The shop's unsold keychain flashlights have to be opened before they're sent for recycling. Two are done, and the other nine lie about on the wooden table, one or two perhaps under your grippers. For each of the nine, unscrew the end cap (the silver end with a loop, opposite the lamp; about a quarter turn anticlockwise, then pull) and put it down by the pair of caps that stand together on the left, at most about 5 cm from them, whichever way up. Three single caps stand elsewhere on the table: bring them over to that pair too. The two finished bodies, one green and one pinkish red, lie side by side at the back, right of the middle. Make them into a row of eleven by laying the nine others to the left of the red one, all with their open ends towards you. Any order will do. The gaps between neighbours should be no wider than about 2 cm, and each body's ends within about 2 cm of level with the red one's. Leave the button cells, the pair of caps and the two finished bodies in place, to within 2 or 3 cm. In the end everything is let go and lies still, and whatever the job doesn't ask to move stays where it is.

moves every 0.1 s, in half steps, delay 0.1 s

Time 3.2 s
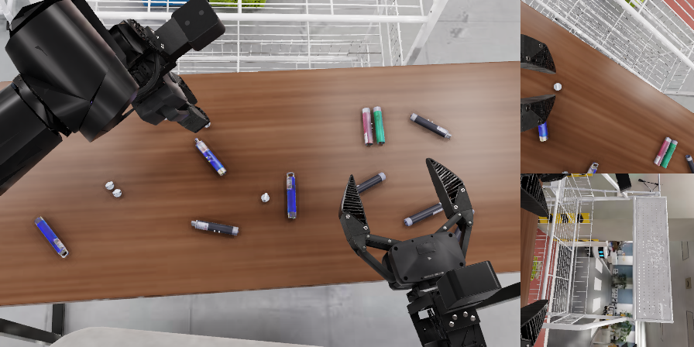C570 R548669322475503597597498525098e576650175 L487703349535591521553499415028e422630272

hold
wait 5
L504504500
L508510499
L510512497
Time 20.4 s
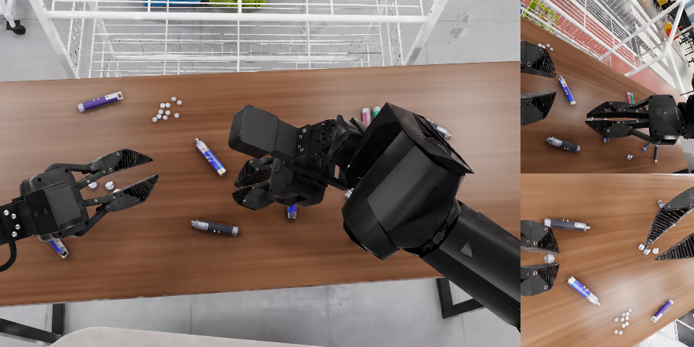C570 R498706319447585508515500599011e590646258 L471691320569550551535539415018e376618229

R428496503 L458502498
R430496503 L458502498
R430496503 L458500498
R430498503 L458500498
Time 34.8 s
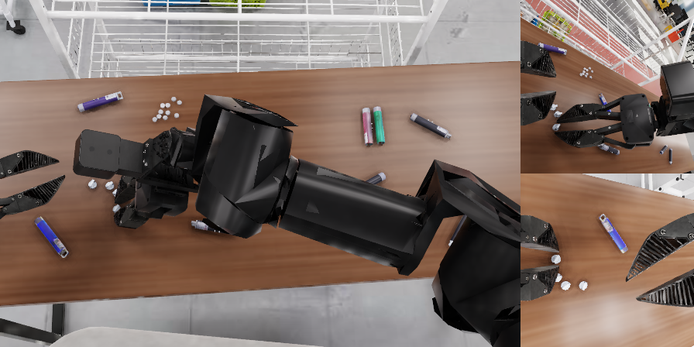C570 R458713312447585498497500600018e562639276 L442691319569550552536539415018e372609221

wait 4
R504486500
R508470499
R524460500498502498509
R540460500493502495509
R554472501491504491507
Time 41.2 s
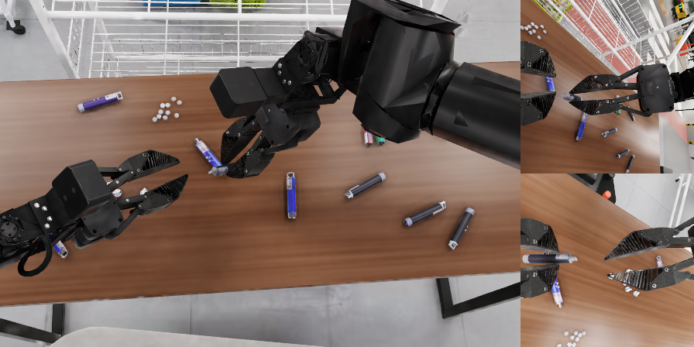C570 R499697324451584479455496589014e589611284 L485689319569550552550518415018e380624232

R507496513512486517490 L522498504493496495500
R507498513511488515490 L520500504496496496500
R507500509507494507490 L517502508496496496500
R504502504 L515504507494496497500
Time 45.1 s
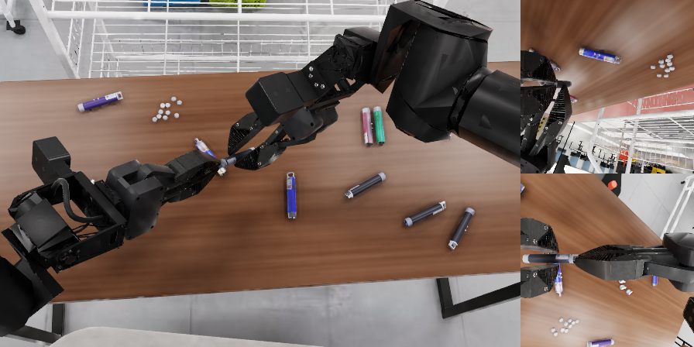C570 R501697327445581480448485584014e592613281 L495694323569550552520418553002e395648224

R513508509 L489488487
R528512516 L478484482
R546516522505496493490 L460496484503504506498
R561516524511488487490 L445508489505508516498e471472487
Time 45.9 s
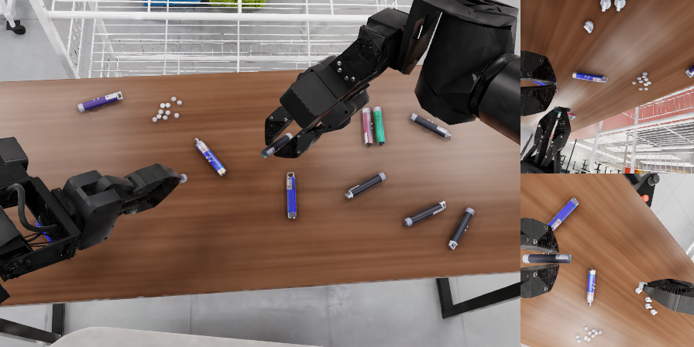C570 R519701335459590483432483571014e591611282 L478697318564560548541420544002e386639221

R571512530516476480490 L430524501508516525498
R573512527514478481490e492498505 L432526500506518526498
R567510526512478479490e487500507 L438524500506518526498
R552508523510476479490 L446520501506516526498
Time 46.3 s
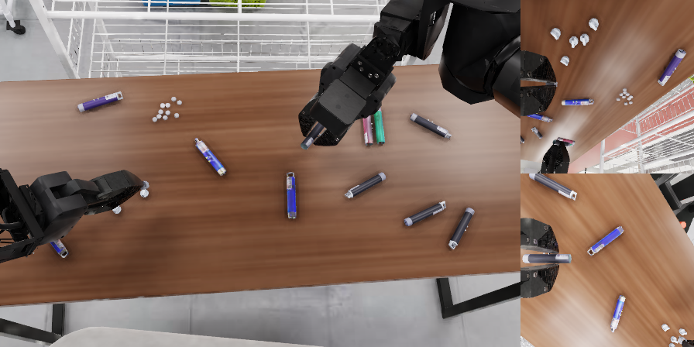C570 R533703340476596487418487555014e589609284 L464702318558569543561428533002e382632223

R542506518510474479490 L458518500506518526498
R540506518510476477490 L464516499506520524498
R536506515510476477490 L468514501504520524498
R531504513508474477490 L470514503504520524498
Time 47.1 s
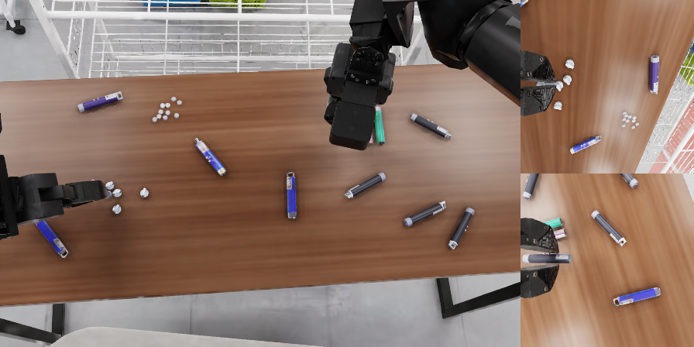C570 R545705345510599495402511519014e579606289 L453709316543584532588453505002e382629231

R515502507503486486490 L496504504501512512498
R515502507501484484490 L498506504501510510498
R521502508502478478490 L500512500501516512498
R517500508502478478490 L500510502501510508498
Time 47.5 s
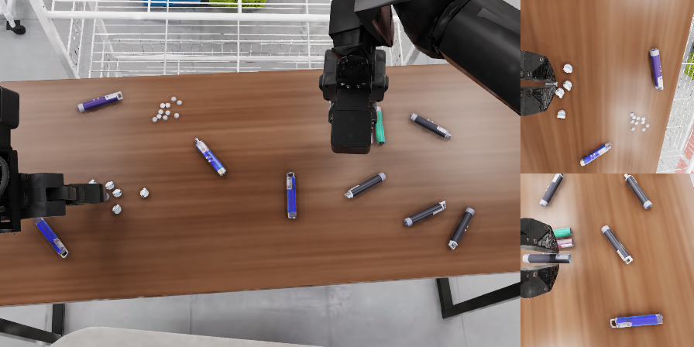C570 R547705346523597499403523504014e573606291 L452711316538588528592462495002e384630235

R519500508500482480490 L500510504
R513500507501490488490 L500508500500500500514
R508498503 L502502500500500498512
R508498503 L500500500500500500509
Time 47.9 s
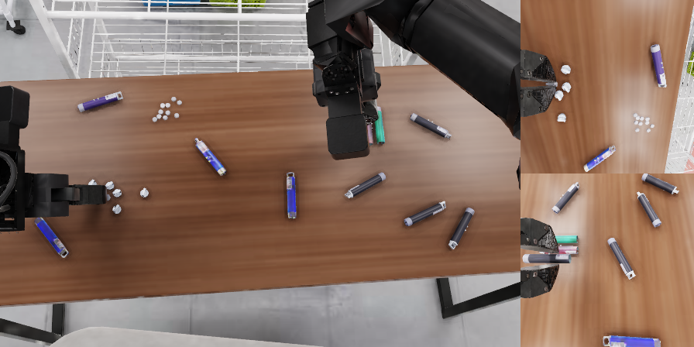C570 R548705347531595501405531496014e568606292 L452713317538588528592462494010e385631236

R508500503
R506500503
R506500501
R504500502
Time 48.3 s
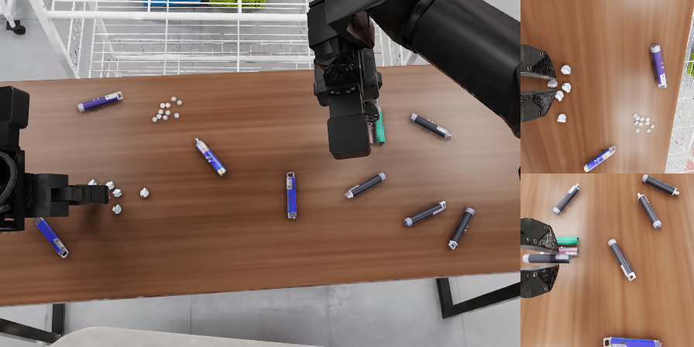C570 R549705347531595501405531496014e568605292 L452713317537589528593463494013e385631236

R506500501
R506500501
R506500501
R506500503
R506500503
R506500501
R506500501
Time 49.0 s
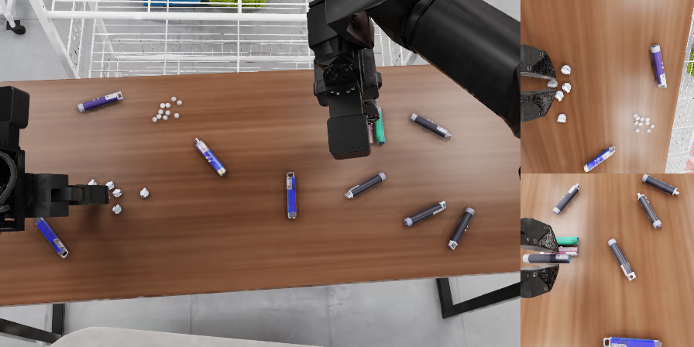C570 R549705347531595501405531496014e568605292 L452713317537589528593463494013e385631236

R506500501
R506500503
R506500503
R506500501
R506500501
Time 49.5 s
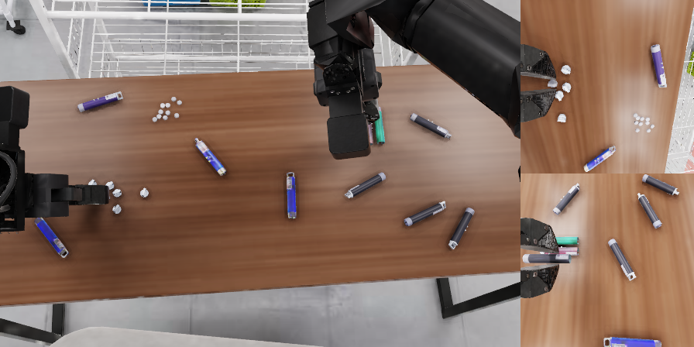C570 R549705347531595501405531496014e568605292 L452713317537589528593463494013e385631236

R506500501
R506500501
R506500501
R506500503
R508500503
R506500501
R506500501
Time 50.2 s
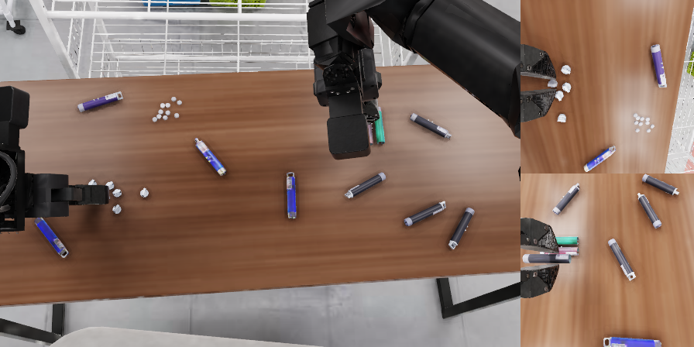C570 R549705347531595501405531496014e568605292 L452713317537589528593463494013e385631236

R506500501
R506500501
R506500503
R508500503
R506500501
R506500501
R506500501
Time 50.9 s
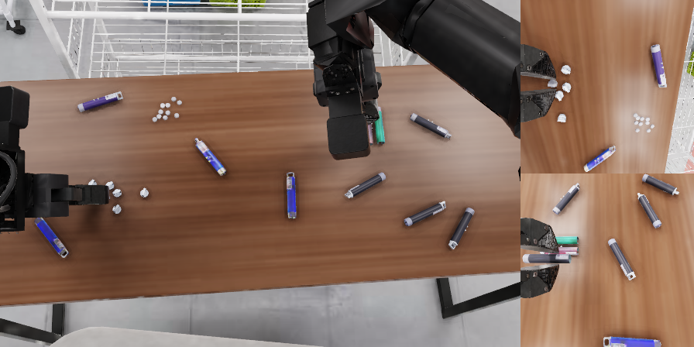C570 R549705347531595501405531496014e568606292 L452713317537589528593463494013e385631236

R506500501
R506500503
R506506503
R506512501
R504518500
R504518502
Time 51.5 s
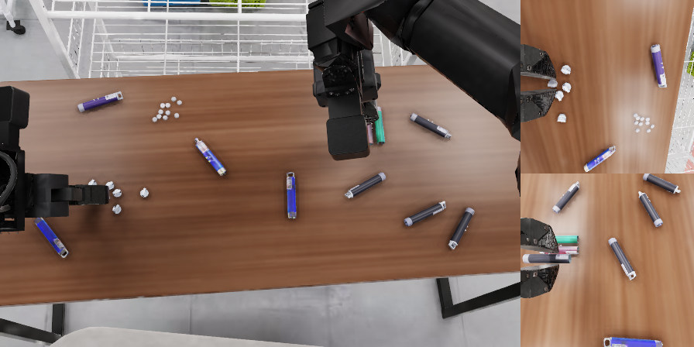C570 R549707347531595501405531496014e567606292 L452713317537589528593463494013e385631236

R504518500
R506518499
R506512499
R506510501
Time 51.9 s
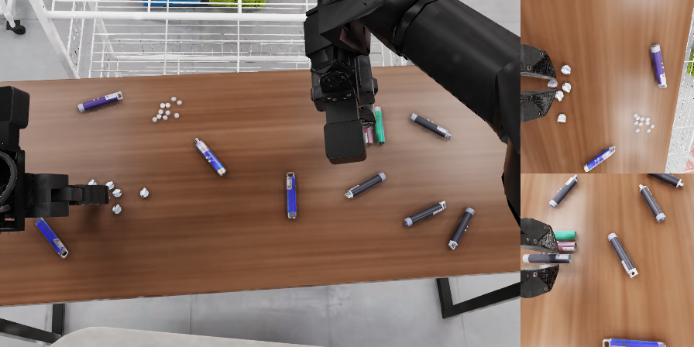C570 R548710347531595501405531496014e565608291 L452713317537589528593463494013e385631236

R506514501
R506510499
R506510499
R506512501
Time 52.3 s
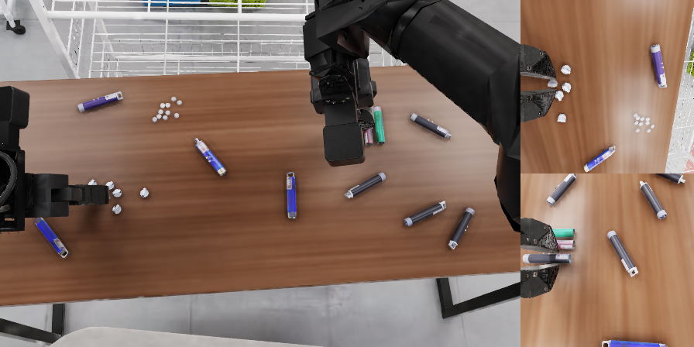C570 R548711347531595501405531496014e564609291 L452713317537589528593463494013e385631236

R506510499500500498514
R506504499
R506502501
R506502501500502500496
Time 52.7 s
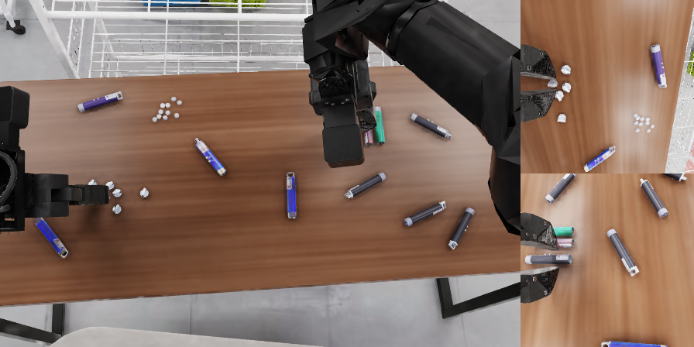C570 R549712347531595501405531496025e563609291 L452713317537589528593463494013e385631236

R504502502500502500492
R504502500500500498493
hold
R504502500
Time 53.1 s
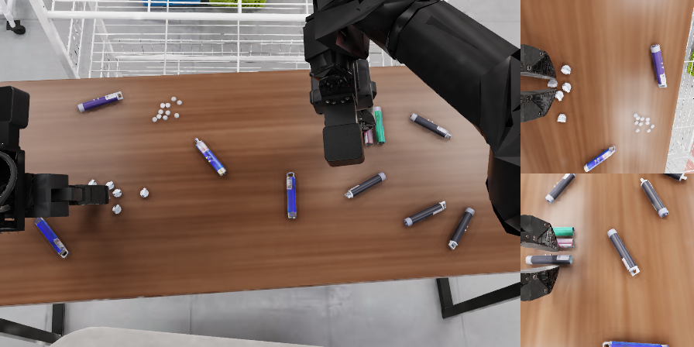C570 R548713347530595501405530496018e563610291 L452713317537589528593463494013e385631236

R506502499
R506502501
R506502501
R506502499
R506502499
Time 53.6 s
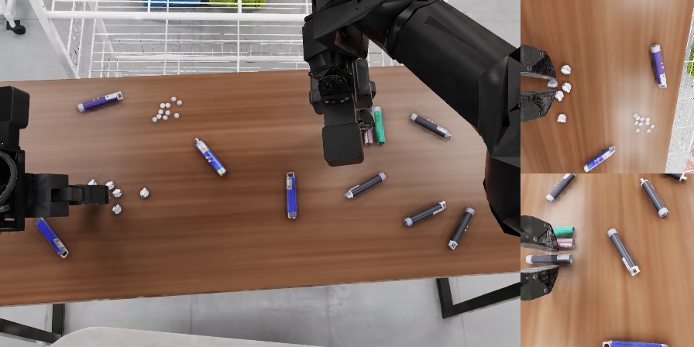C570 R548713347530595501405530496018e562610291 L452713317537589528593463494013e385631236

R506500501
R506500501
R506502501
R506502501
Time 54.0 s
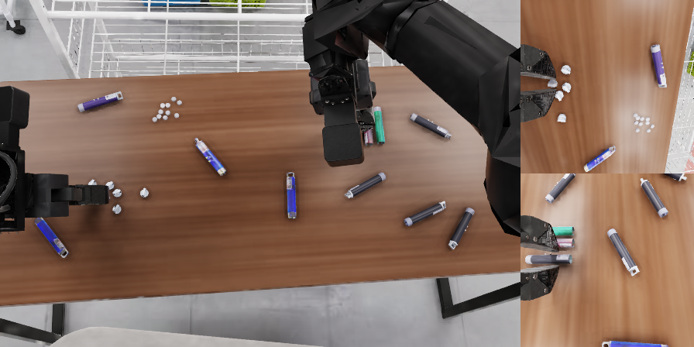C570 R548713347531595501405531496017e562610291 L452713317537589528593463494013e385631236

R506502499
R506502499
R506500499
R506500501
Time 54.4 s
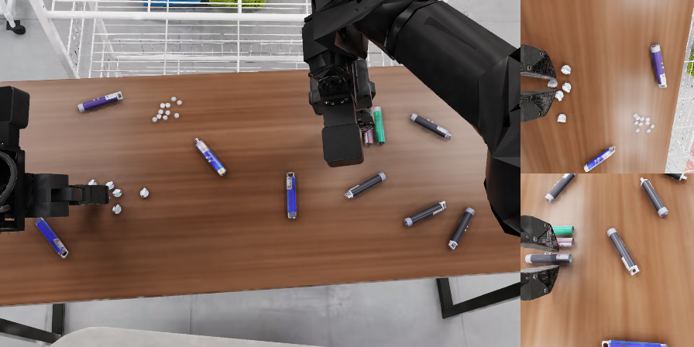C570 R548713347531595501405531496018e562610291 L452713317537589528593463494013e385631236

R506500501
R506500501
R504502502
R506502501
R506500501
R506500501
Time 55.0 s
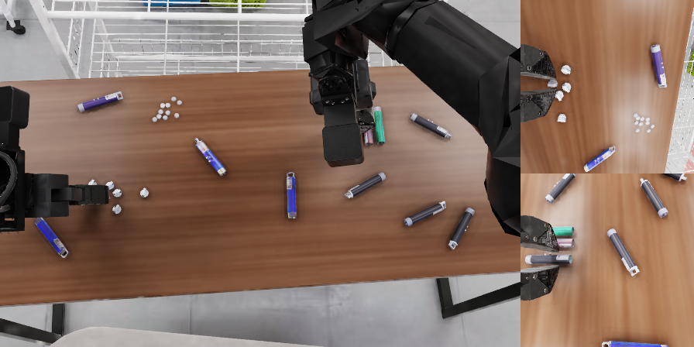C570 R549713347531595501405531496017e562610291 L452713317537589528593463494013e385631236

R506502501
R506502501
R506500501
R504502500
R504502500
R506500501
R506500501
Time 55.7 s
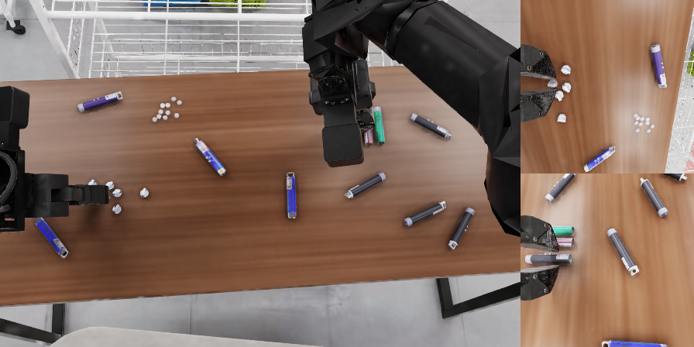C570 R549712347531595501405531496017e565609291 L452712316537589528593463494013e384630236

R506500501
R504486502 L498484498
R502472502 L494470497
R509462491504504502510 L500460500508508499500
R520458478506508503510 L512458501516518499500
R537470462505508506508 L526462502520526500506
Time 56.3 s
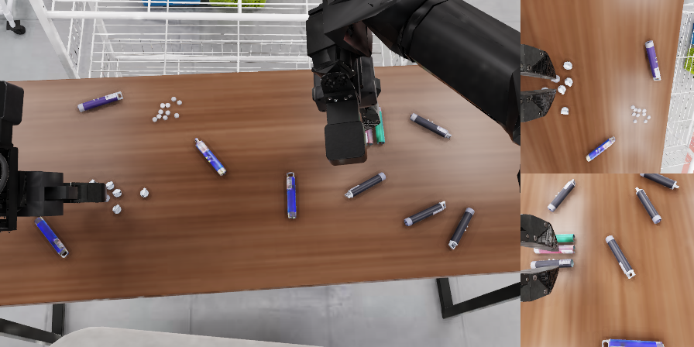C570 R551706345531595502405531500024e574606290 L453706316540587530592462486013e383628235

R538484456507508507500 L534470503522530502506
R546494452507510505500 L543474504524532500505
R546496452507512505500 L543476504524532500500
R548498453507512505500 L542480502524530502500
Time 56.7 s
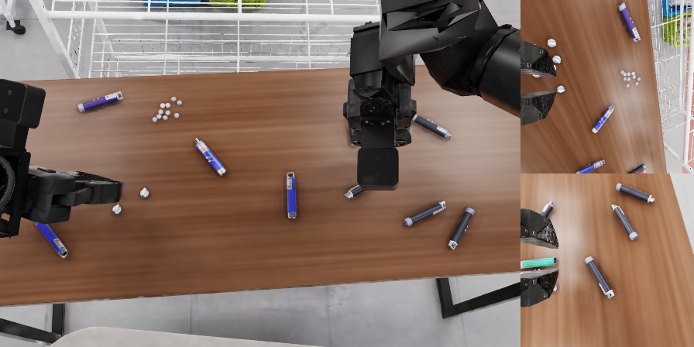C570 R561704334526596505404525511027e596602281 L462700318548580536585469457019e382627235

R550502451505510506500 L545482504526528504500
R548502451505510506500 L547482504526528502500
R546500454507512505500e565506442 L548482502526528502500
R546500452507512505500e563506438 L542484502528528503500
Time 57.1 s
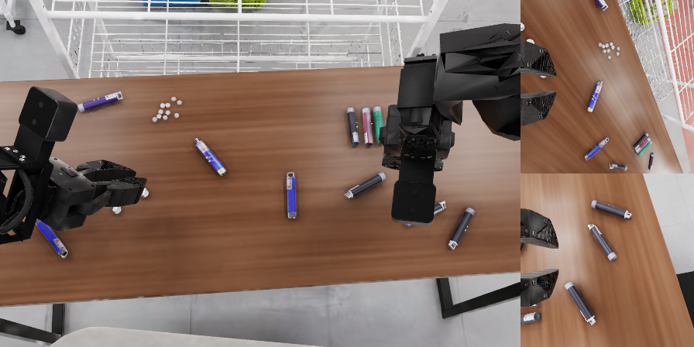C570 R570704326523597507404522518027e609602272 L470696319553575540576480438019e382627235

R547502449505512506500 L540486500528528503500
R542502456505512506500 L532490499526526504500
R539502462505512506500 L526492498526524504500
R531502469505512506500 L522494498529524505500
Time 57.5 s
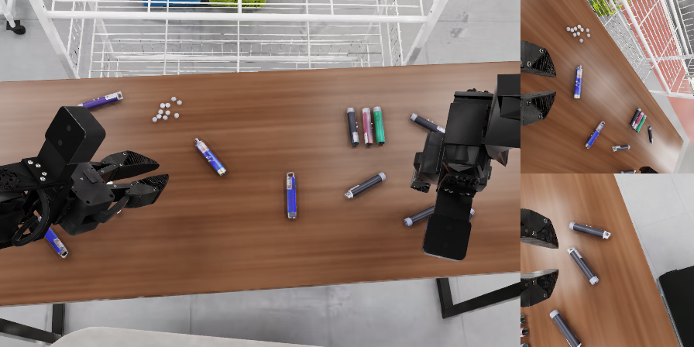C570 R579704317520598508405517527027e619601260 L477693321559567545562498422019e382627234

R528500473507512505500 L522496496529524505500
R522500476507512505500 L520496496529522505500
R522500478505512506500 L516498495531522505500e498508482
R518502482505512508500 L516500495531522505500e498510482
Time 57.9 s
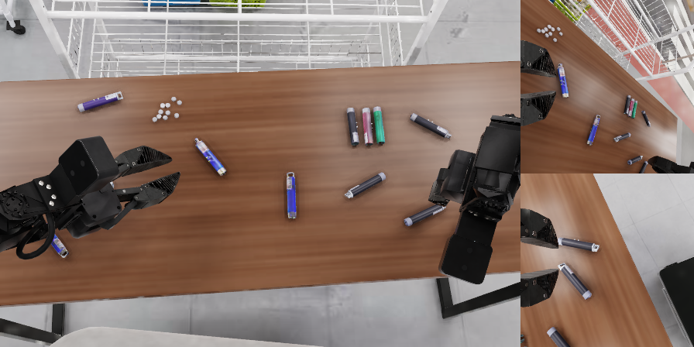C570 R584704313516598510408511536027e624600252 L481691321565558549547521414019e381627232

R519500484505512506500 L512502495529520505500
R517500484505512506500 L508502499525516506500
R513500489505512506500 L506504497521512506500
R509502491502508504500 L504504498513508505500
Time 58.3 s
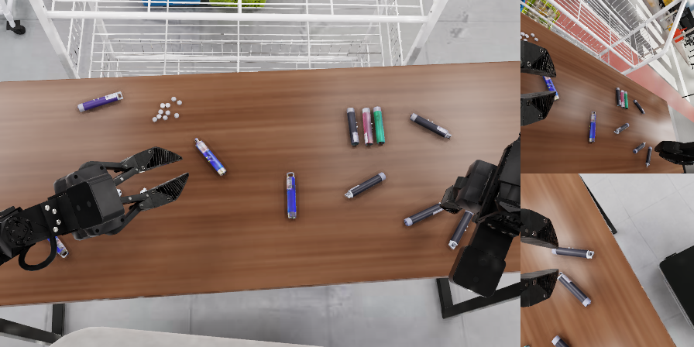C570 R587704310512598513411505545027e628598245 L484690321569550552534540415019e381628230

R507502491502508504500 L500504498535526527500
R511502489505510506500 L498504500565546548500
R507502491502506504500 L498504498539530531500
R507502491500506502500 L496508496539530532500
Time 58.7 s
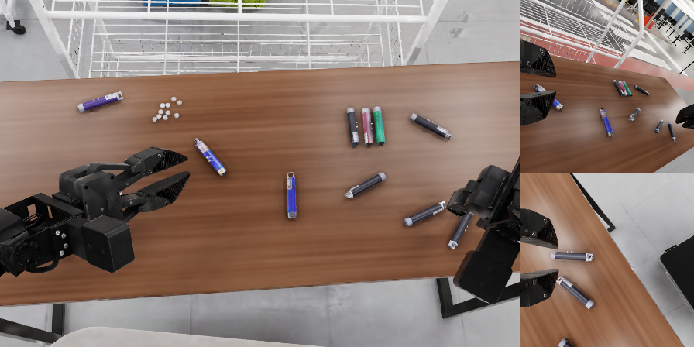C570 R588704309510598514413502549027e629598242 L485691320569550552506568427019e381627231

R507500491502508504500 L496502502567548550500
R507502493502506502500 L496506496571552556500
R505502493 L494506499571552556500
R502502498 L496504500571552556500
